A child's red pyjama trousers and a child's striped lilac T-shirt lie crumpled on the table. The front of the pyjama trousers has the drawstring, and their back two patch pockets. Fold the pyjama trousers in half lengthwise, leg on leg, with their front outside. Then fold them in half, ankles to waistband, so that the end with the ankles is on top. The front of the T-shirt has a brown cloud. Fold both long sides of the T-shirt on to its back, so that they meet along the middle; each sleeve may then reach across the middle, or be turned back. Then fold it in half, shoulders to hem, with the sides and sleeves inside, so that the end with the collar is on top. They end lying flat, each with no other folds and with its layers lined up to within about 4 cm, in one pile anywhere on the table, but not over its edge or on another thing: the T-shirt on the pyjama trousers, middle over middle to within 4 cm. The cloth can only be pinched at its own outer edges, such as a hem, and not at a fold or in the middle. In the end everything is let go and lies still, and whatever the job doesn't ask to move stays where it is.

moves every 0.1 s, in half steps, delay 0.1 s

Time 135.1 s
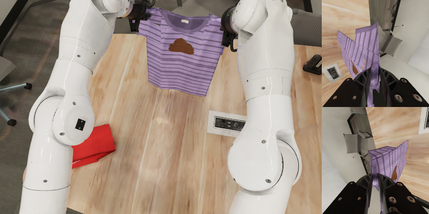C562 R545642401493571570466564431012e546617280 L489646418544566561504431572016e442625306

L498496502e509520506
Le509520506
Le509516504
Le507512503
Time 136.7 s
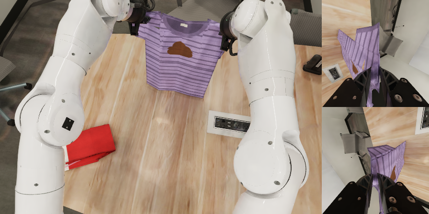C562 R545647399492573568466562429012e548616278 L488649416544567560504432573016e438618303

R493510475488496502490 L493514475492500502490
R495506475488496502490 L492510473492500502490
R497506474488496502490 L492512473490500502490
R498504482492498502490 L494508481494500501490
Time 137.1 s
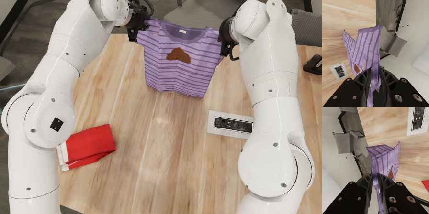C562 R543650394488578561467555423012e550615277 L487652410543571556506436577016e435614301

R501504484494498501490 L494506481494500499490
R497506478490498502490 L493510477492500500490
R497508474488498502490 L493512475492500502490
R497506474488496502490 L494512473492500502490
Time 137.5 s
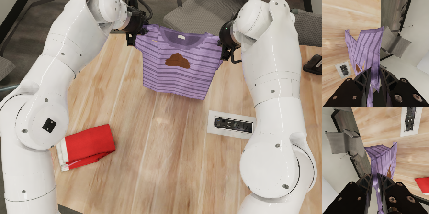C562 R542651390486582556467549419012e550614277 L486654406543574552506440580016e433611299

R498504482492498502490 L494506481
R500506490 L495510487
R499512488498500500490 L496516489498498500490
R499512486 L498520488
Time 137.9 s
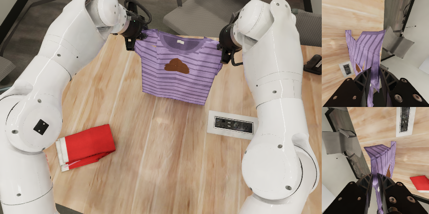C562 R542653386484584552468545417012e551614276 L485657402542576550506443582016e431609297

R498510488498498498490 L498516490
R498510490496498499490 L496514491498500500490
R500508490 L496512491
R501506494 L497508495
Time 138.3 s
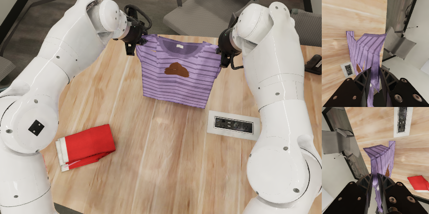C562 R541655384484585550469544416012e553613274 L485660400541577549506444583016e430608296

R501506494 L497508495
R501506496 L497508496
R501506496 L497508496
R501506496 L497508496
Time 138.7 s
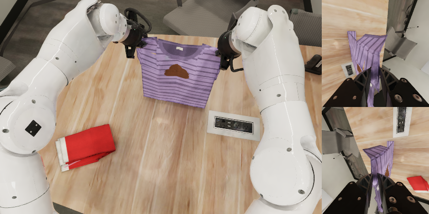C562 R541657383484585550469543415012e554612273 L485662399541577549506444583016e429607296

R501504496 L497508496
R501504496 L500506498
R501504496 L500506498
R501504496 L498506498
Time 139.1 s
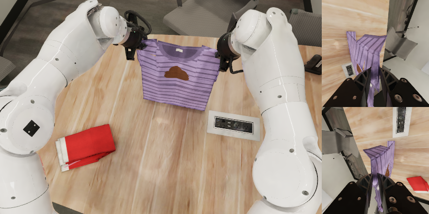C562 R541658383484585550469543415012e555612273 L485664399541577549506444583016e428607295

R501502496 L497506496
R501502496 L498506498
R501504496 L499506496
R501504496 L499506496
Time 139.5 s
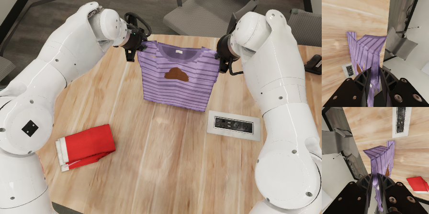C562 R541659382484585550469543415012e555612272 L485665398541577549506444583016e428607295

R501504496 L500506498
R501504496 L498506498
R501502496 L498506498
hold
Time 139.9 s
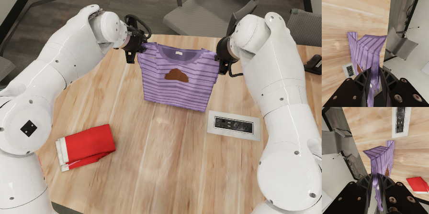C562 R541661382484585550469543415012e556611271 L484667398541577549506444583016e427606295

hold
hold
hold
hold
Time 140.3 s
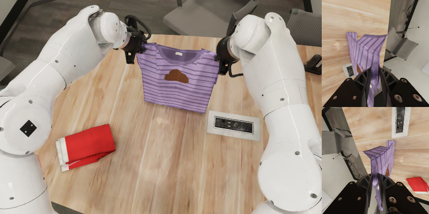C562 R541660382484585550469543415012e556611271 L484667398541577549506444583016e427606295

L506522472490502502490e501496496
L518570410471502506490e505484485
L517608359455500509490e508474478
L512594371461500510490e508478480
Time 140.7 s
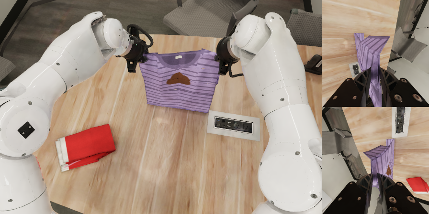C562 R541660381484585550469543415012e556611271 L486675386540583538507456589015e427605293

L501544438481500506490e504490491
L501508484
L500500500
hold
